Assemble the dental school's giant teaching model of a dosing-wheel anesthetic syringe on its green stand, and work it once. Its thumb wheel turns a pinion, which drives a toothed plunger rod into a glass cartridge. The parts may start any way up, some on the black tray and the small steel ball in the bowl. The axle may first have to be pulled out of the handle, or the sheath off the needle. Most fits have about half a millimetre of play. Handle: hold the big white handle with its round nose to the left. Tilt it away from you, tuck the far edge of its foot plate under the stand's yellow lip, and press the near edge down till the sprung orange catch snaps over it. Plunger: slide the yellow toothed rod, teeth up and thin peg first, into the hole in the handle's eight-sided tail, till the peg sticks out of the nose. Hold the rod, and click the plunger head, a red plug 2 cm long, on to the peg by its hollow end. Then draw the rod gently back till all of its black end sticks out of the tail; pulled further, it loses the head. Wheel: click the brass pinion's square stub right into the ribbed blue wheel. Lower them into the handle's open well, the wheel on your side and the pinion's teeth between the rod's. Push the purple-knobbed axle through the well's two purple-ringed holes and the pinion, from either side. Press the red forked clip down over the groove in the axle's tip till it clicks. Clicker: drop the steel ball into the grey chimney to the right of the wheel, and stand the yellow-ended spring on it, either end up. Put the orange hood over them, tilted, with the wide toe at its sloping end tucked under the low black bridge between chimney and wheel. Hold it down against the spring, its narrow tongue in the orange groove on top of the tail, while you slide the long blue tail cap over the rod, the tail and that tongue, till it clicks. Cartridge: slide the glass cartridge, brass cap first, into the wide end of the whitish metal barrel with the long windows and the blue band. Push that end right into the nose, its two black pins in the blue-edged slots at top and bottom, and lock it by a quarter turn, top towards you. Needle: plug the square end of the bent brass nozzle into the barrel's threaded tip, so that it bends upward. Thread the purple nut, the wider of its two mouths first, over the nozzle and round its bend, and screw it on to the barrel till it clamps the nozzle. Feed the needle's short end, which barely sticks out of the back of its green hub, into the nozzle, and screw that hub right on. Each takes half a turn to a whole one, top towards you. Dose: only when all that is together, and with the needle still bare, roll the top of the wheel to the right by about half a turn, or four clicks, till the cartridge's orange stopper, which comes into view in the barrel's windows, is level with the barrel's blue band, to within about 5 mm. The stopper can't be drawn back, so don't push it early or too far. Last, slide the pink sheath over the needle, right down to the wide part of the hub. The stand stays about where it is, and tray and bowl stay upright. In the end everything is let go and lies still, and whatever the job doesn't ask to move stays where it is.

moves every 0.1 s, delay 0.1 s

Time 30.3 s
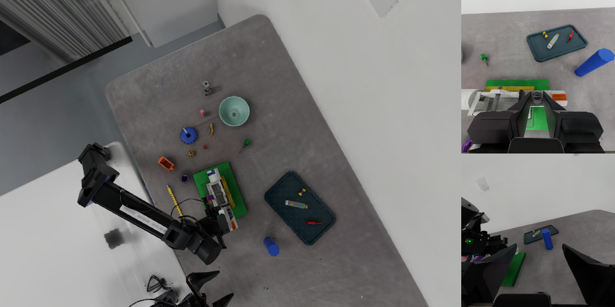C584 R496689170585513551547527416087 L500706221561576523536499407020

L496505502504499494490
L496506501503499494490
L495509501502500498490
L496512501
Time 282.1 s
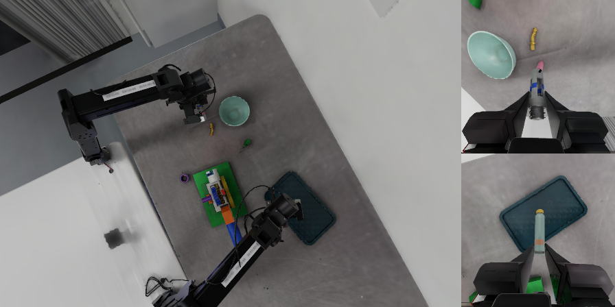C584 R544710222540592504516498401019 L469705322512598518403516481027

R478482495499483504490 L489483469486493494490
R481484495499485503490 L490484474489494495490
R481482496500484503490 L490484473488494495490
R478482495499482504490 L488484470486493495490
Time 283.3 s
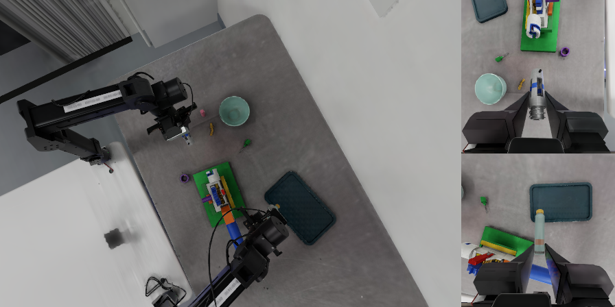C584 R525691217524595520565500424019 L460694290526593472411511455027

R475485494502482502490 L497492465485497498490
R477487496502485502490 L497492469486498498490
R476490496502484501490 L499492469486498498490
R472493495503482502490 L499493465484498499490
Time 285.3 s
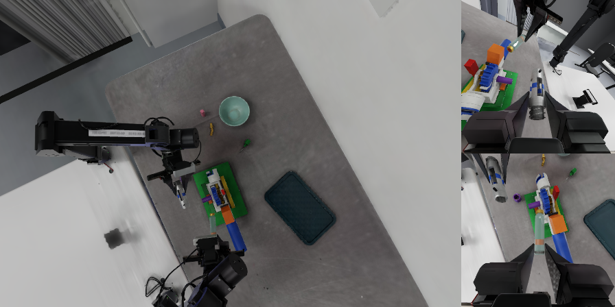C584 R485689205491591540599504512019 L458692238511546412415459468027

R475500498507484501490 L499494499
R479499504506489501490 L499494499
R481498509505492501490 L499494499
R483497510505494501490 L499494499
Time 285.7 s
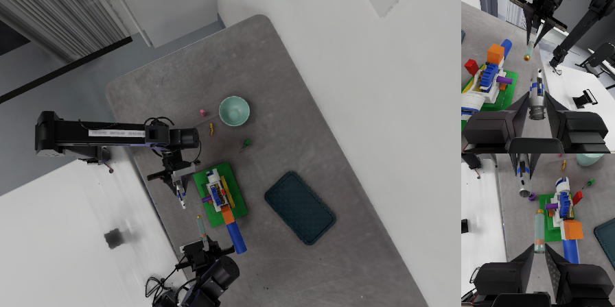C584 R478690204485590541596503529019 L458692238511546412415459468027

R486497508505496502490 L499494500
R487498507505496502490 L500496500
R487498507505496502490 L500498500
R487497507504497502490
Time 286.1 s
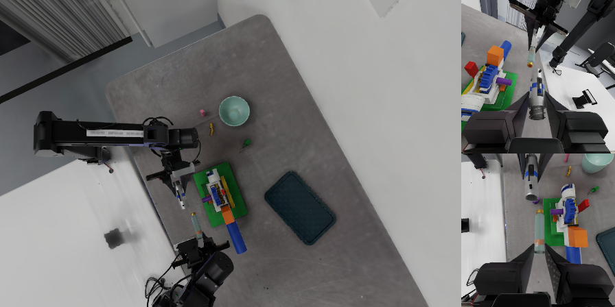C584 R475691206484589543594501534019 L458691238511546412414459468027

R487497506504497502490
R489497505504497502490
R492497503503498502490
R493496503503499502490
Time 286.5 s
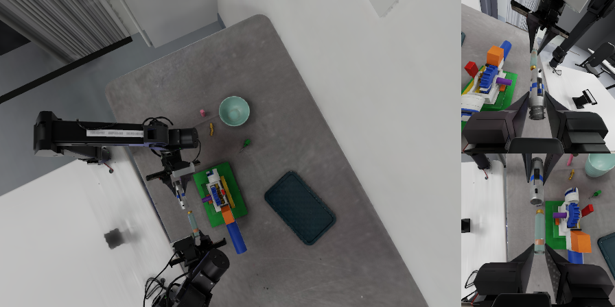C584 R472691208483588543593501536019 L458691238511546412414459468027

R493496502503499502490
R494496502503499502490
R494497502503499502490
R495497502503499502490
R494497502503498502490
R494497501503498502490
R494497501503498502490
R494497501503499502490
R494497502503499502490
R494496502503498502490
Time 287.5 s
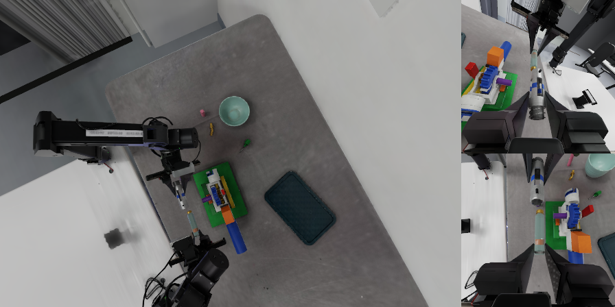C584 R472691208483588544593501536019 L458691238511546412414460468027

R494496502503498502490
R494497502503499502490
R494497502503499503490
R491493504505499503490
R487490506507498504490
R488492505507498504490
R491495503505499503490
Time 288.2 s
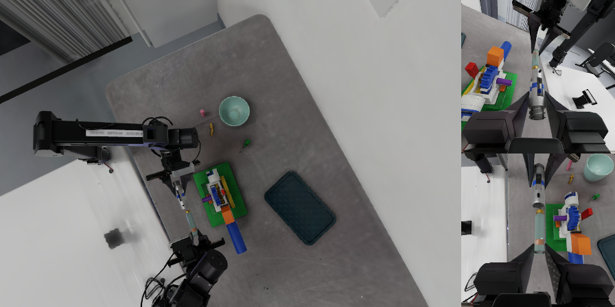C584 R471690209482587546593500536019 L458691238511546412414460468027

R493496502503499502490
R494496502503499502490
R494496502503499502490
R495496502503499502490
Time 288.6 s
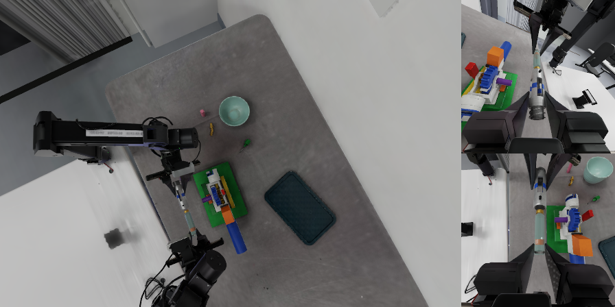C584 R470690209481586547593501536019 L458691238511546412414460468027

R495496502503499502490
R495497502503499502490
R495496502503499502490
R495496502503499502490
R494497501503499502490
R494496501503499502490
R495496502503498502490
R495496502503498502490
R495496502503498502490
R494496502503498502490
R494496502503499502490
R494496502503499502490
R494496502503498502490
R494496502503498502490
R494496502503498502490
R494496502503498502490
R494496502503498502490
R494496502503498502490
R496497501
R497498500
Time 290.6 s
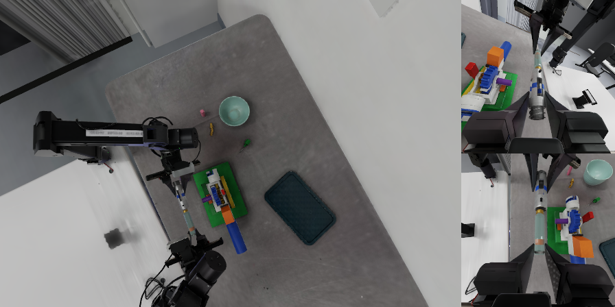C584 R469689209480585548593501536019 L458691238511546412414460468027

hold
hold
hold
hold
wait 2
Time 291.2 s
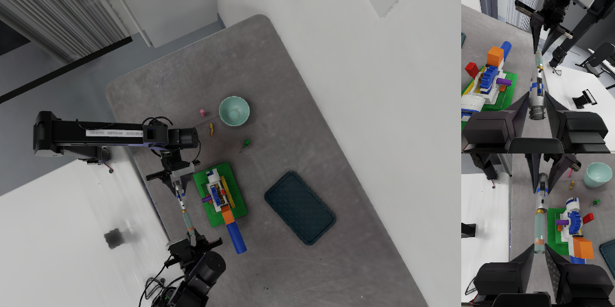C584 R469689209479585549593501537019 L458691238511546412414460468027

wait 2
R502502501498501499490
R504504501497502499490
R504503501497502498490
R504501501
R503499501
R503499501
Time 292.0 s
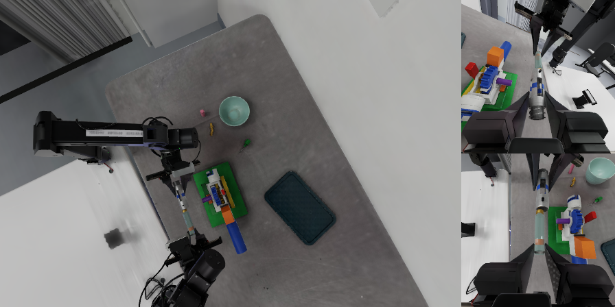C584 R469690209480586547593502537019 L458691238511546412414460468027

R503499501
R503499501
R502499504
R501499506
R500499507
R500499508
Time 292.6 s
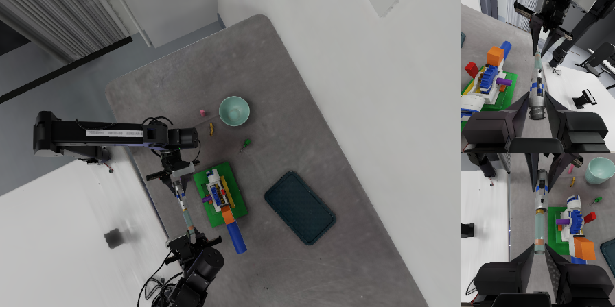C584 R469690210481586547593501536019 L458691238511546412414459468027

R499499509
R499499508
R499499508
R499499508
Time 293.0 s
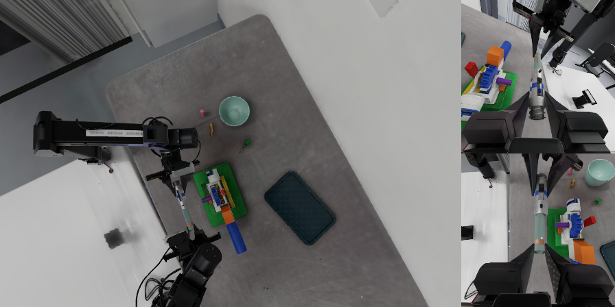C584 R468690213481586547593501536019 L458691238511546412414459468027

R498499509
R498499506
R499500503
hold
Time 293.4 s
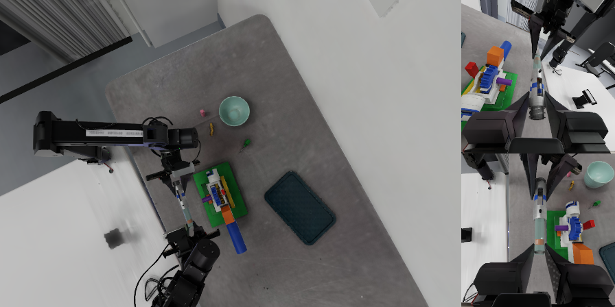C584 R468690215481586547593501536019 L458691238511546412414460468027

hold
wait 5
R499499504501500501490
R497499508
R495499514
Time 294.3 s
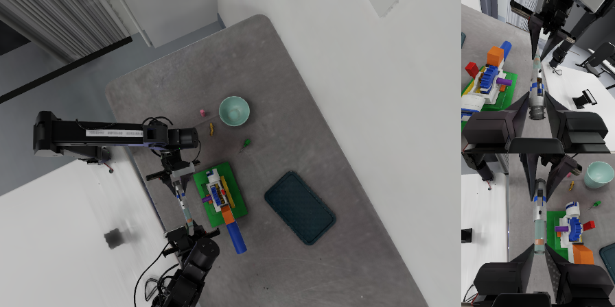C584 R467690216481586547593501536019 L458691238511546412414460468027

R494499515
R495500513
R497500508
R498500507
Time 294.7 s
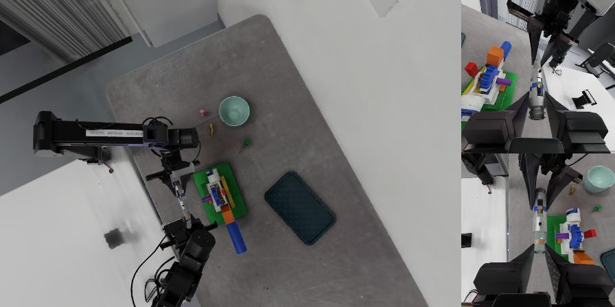C584 R465689221481586547593501536019 L458691238511545412414459468027

R498499507
R497499508
R497500508
R497500508
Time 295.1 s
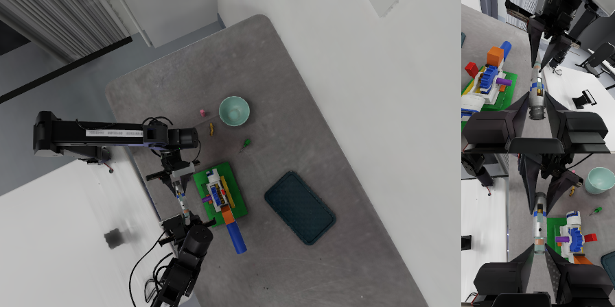C584 R464689223481586547593501536019 L458691238511545412414459468027

R498499507
R499499504
R500500502
hold
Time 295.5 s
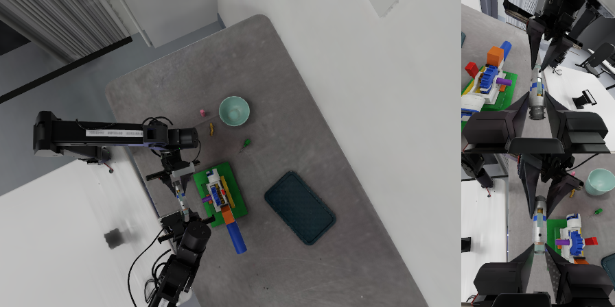C584 R464690225481586547593501536019 L458691238511546412414459468027

hold
R500500501501500500514
R500500500500500500513
R500500500500500500511
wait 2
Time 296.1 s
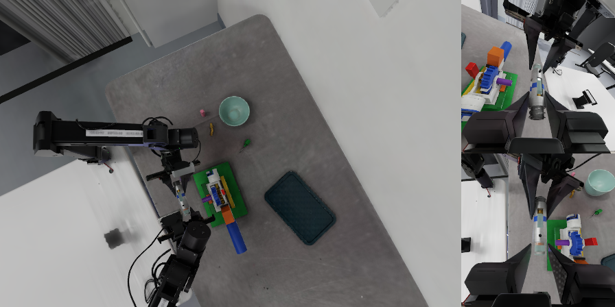C584 R464689225481586547593501536031 L458691238511546412414460468027

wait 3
R502495500500501498500 L499500515501498500490
R503489500501502496500 L499500530502496500490
R504486500501503495500 L499500534502495501490
R502496505502504492500 L498502534502495501490
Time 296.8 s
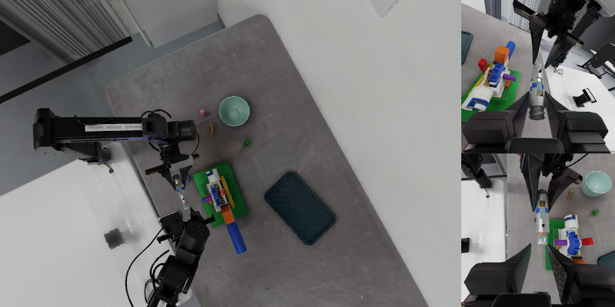C584 R464687226484586548594499535031 L458690245515546412415460465027

R500507512502506488500 L498503536502494501490
R501510514503506488500 L497504533503494501490
R503510515505507488500 L498505533502495501490
R503509517507508488500 L499507536502495502490
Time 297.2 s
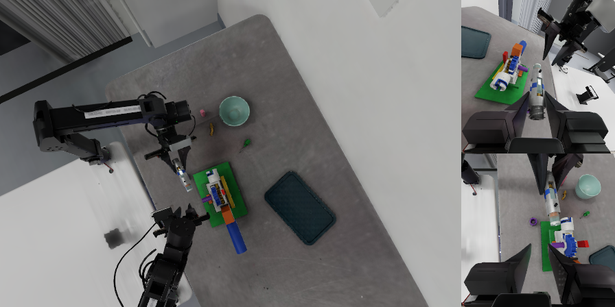C584 R463690229496586550594486530031 L458690258522547415418461457027

R503508516508508489500 L500508534501495502490
R503508516509509489500 L504515529501499502490
R503508517510510489500 L509522525
R502506516509509491500 L509524521
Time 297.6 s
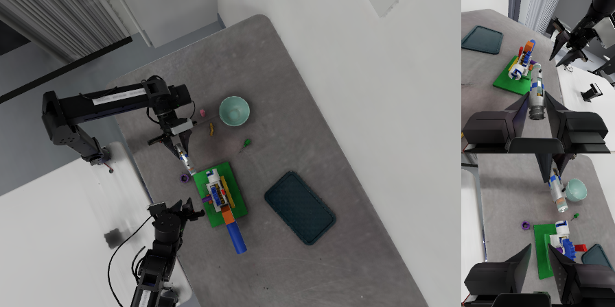C584 R462694234512582556593472521031 L461693270527548416421461453027

R504505516510510492519 L511526516500505501490
R503507517511510492519 L515529512499508500490
R503507515511510493511 L513530509499509501490
R503506515512510494500 L515528504499509501490
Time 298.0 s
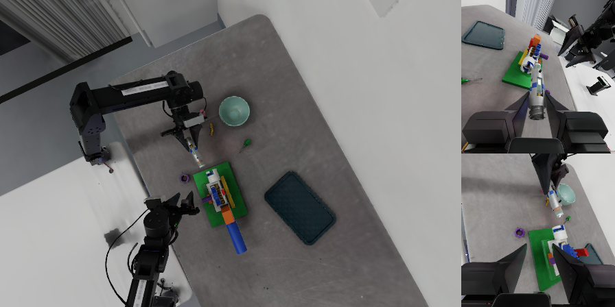C584 R462698239525574563592461509049 L467703277522547414418461458027

R503506516513511494500 L519526499499509501490
R502505514511510495500 L516523496498508502490
R502505515513512496500 L505513496499505503490
R502507516515514496500 L498505498499502503490
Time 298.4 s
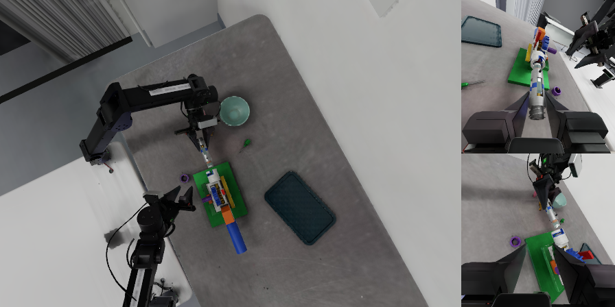C584 R461702244536563568589455495049 L475711277515545412414462466027

R502504511512510497500 L496502499
R503501510512510498500 L496503499
R503501510512510498500 L496503499
R502505509511510498500 L496503499
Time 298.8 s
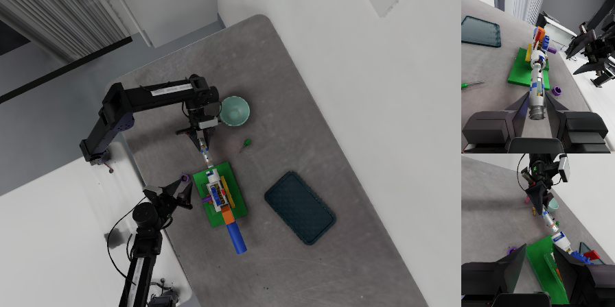C584 R461705249546552571586453479049 L475712277514545412413463467027

R503502506508507498500 L496503499500500503490
R503500505507507499500 L497503500
R503501504507507499500 L498502500
R502503504507507499500
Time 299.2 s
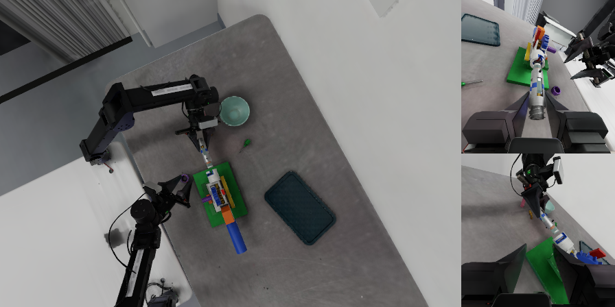C584 R460707252552546572583454469049 L474712277513545412414461467027

R502502505508507499500 L499502500
R502503504508507499500 L499501500
R503501502506506500500
R503499500503504500500 L498502500
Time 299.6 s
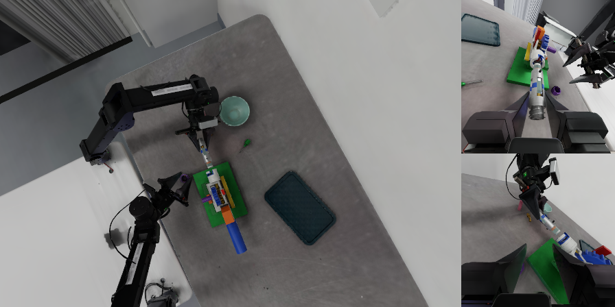C584 R460708254557540572581456460049 L474712277513545412414461467027

R503498498502503499500 L498502500
R503499499
R503499499
R503500498
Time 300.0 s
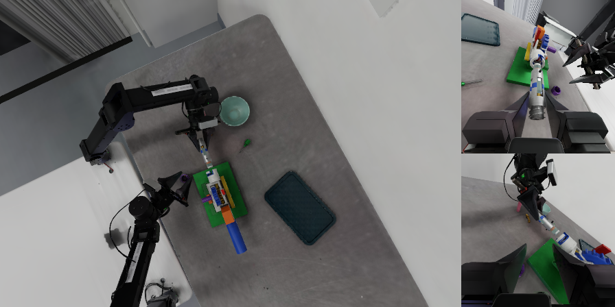C584 R460708254558539572580457458049 L474712277513545412414461467027

R503499498
R503499498
R503500498
R503500498
R503499498
R503499498
R503500498
R503500498
R503499498
R503499498
R503500498
R503500498
R503499498
R503499498
R503500498
R503500498
R503499498
R503499498
R503500498
R503500498
R503499498 L501500497
R503499498 L502500494
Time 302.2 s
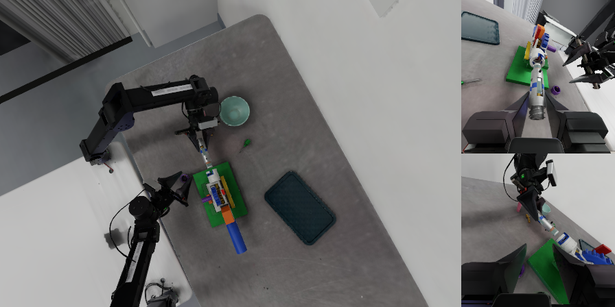C584 R460708254558538572580457458049 L474712277513546412414461467027

R503500498 L504500491
R503500498 L504499490
R503499498 L504499491
R503499498 L505498491
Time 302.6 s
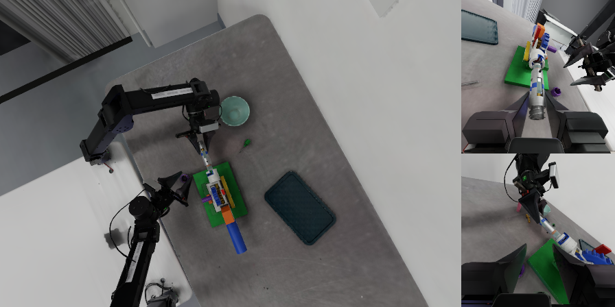C584 R460708254558538572580457458049 L474713274512546412414460467027

R503500498 L505498491
R503500498 L505498491
R503499498 L505498492
R503499498 L504498495
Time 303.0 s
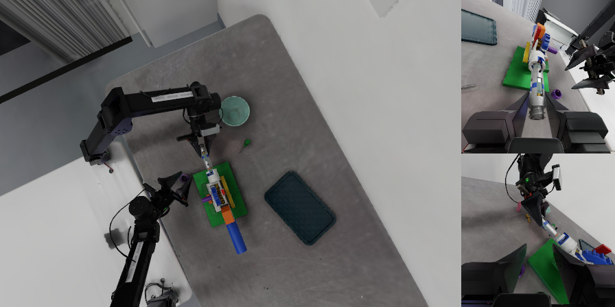C584 R460708254558538572580457458049 L475713271512547413414460467027

R503500498 L503497497
R503500498 L502497498
R503499498 L502497498
R503499498 L502497498
R503500498 L502498498
R503500498 L502498498
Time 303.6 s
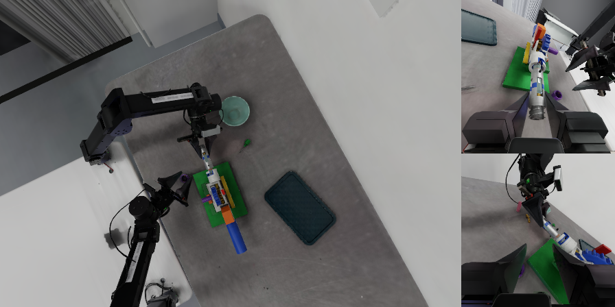C584 R460708254558538572580457458049 L476713271512547412414460467027

R503499498 L502498498
R503499498 L501498498
R503500498 L501498499
R503500498 L501498499
R503499498 L502498499
R503500498 L502498499
R503500498 L501498499
R503499498 L501498499
R503499498 L502498499
R503500498 L502498499
R503500498 L501498499
R503499498 L501498499
R503499498 L502498499
R503500498 L501498499
R503500498 L501498499
R503499498 L502498499
R503499498 L502498499
R503500498 L501498499
R503500498 L502498499498499498490
R503499498 L502497499498499498490
R503499498 L502497500
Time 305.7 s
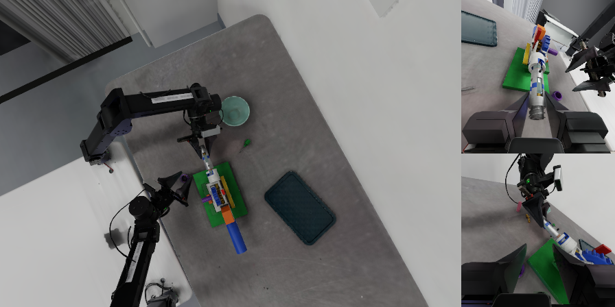C584 R460708254558538572580457458049 L476713270513546412414461467027

R503500498 L502498500
R503500498 L503498497
R503499498 L504498495
R503499498 L504498494
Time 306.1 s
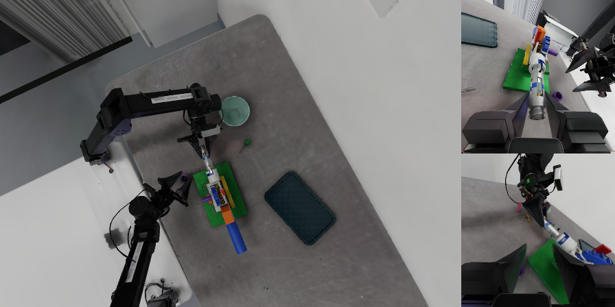C584 R460708254558538572580457458049 L476713270513546412414461467027

R503500498 L504498493
R503500498 L504498492
R503499498 L504498493
R503499498 L504498493
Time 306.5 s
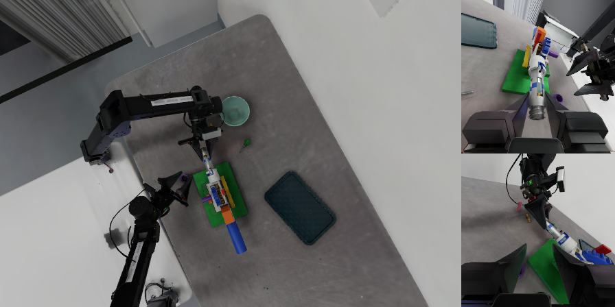C584 R460708254558538572580457458049 L477712268513546412414461467027

R503500498 L504499493
R503500498 L504498493
R503499498 L504498493
R503499498 L504498492
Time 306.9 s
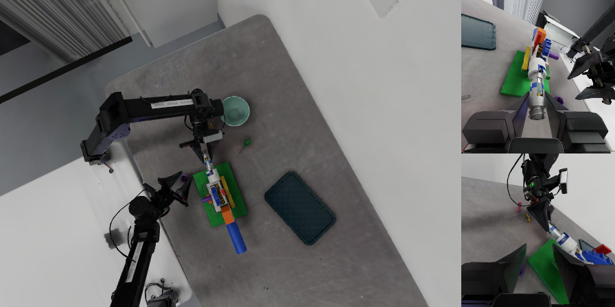C584 R460708254558538572580457458049 L478712266513546412414461467027

R503500498 L504498493
R503500498 L503498494498500499490
R503499498 L503497495498500498490
R503499498 L502496495497500498490
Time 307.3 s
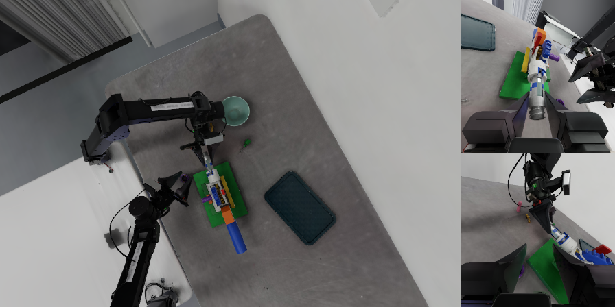C584 R460708254558538572580457458049 L479712264513546412414461467027

R503500498 L502496495497501498490
R503500498 L502496496
R503499498 L502496496
R503499498 L502497497498500499490
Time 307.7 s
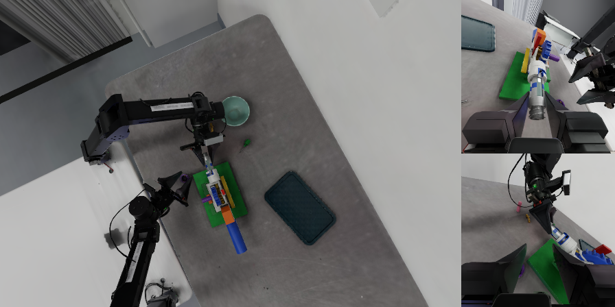C584 R460708254558538572580457458049 L479712264513546412414461467027

R503500498 L501497499
R503500498 L501498499
R503499498 L501498498
R503500498 L501497499
R503500498 L501497499
R503499498 L501498498
R503499498 L501498498
R503500498 L501497499
R503500498 L501497499
R503499498 L501498498
R503499498 L501497498
R503500498 L501497499
R503500498 L501498499
R503500498 L501498498
R503499498 L501497499
R503499498 L501497499
R502500498 L501497498
R502500499 L501498498
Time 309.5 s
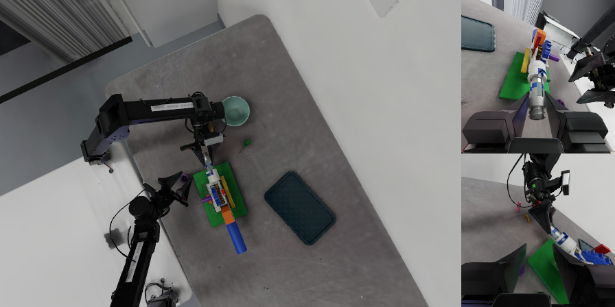C584 R460708254559538572580457458049 L479712264513545412414462467027

R502500499 L501498499
R502500498 L501497499
R502500499 L501497498
R502500499 L501497498
R502500499 L501498499
R502500498 L501498498
R502500498 L501497498
L501498498
L501498498
L501497499
L501497499
L501498498
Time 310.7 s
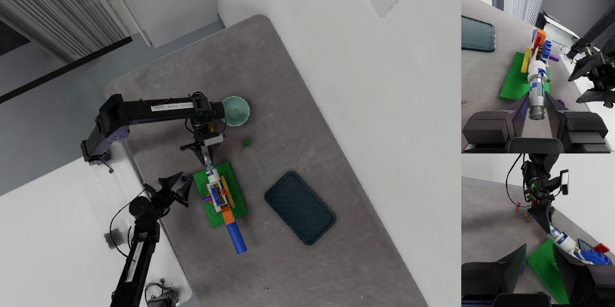C584 R461708254559538571579457457049 L479712264513545412414462467027

L501498498
L502498499502500492490
L502499499505500484490
L503499499508500480490
L503499499508501480490
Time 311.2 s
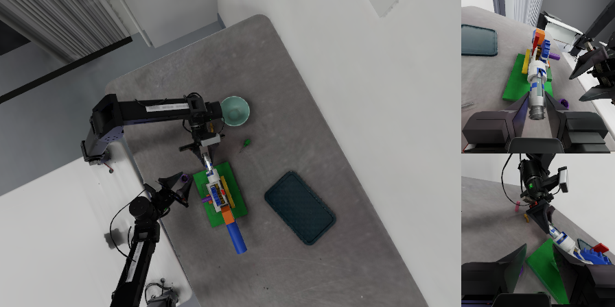C584 R461708253559538571579457457049 L479712264519547414410474465027

L503499500508501480490
L503499500508500479490
L502499500508500478490
L502499500508500479490
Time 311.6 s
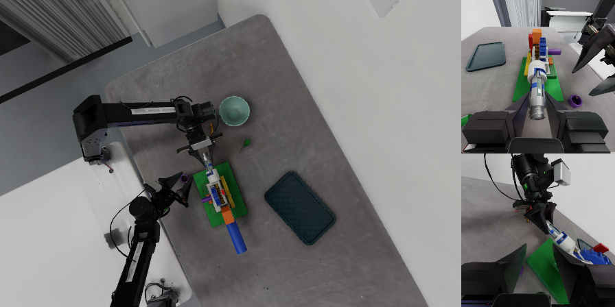C584 R461708253559538571579457457049 L480713264532550419407502464027

L502500500508500480490
L502500500508500480490
L502499501508500480490
L502499501508500479490
